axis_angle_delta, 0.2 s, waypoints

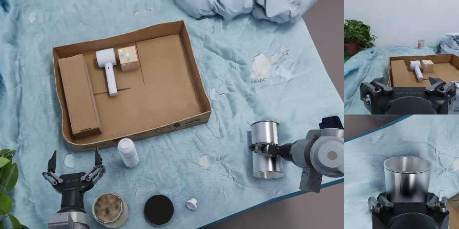R 317 -297 26, 41 19 -89, 31 89 33, 82. L 424 208 179, 95 -17 -25, -17 -98 1, 102. Camera 93 53 1023, 38 -11 -92, -29 -96 0

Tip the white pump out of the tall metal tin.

right position: 0.1 0.0 0.0; rotation: 0.16 -0.90 -0.40 0.1; gripper: 4.0
